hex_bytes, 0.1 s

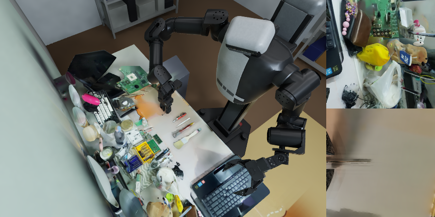R 12 1070 638, 0 100 0, 73 0 -68, 20. L 285 891 152, -77 58 -26, -32 0 95, 92. Camera 1085, 0 85 53, 100 0 0

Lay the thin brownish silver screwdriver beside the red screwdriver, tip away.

800800800800800800C50800800800800800800000
